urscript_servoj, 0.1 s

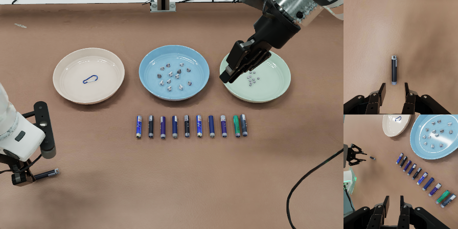R joints 23 22 -1 -104 46 116 -37, 517 -139 213, -27 59 -76, 47 -61 -64, 25. L joints -53 8 22 -151 -6 157 46, 371 316 54, 0 -1 -100, -95 -32 0, 40. Camera -8 -2 854, 55 -1 -83, -1 -100 1
servoj([0.4098, 0.3916, -0.0145, -1.8175, 0.8083, 2.0288, -0.6489]) # right
rq_move(184) # right
servoj([-0.9284, 0.1335, 0.3917, -2.6367, -0.0996, 2.7442, 0.7950]) # left
rq_move(141) # left

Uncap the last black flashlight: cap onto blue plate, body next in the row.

rq_move(183) # right
servoj([-0.9126, 0.2271, 0.3432, -2.5796, -0.1777, 2.7682, 0.8285]) # left
rq_move(140) # left
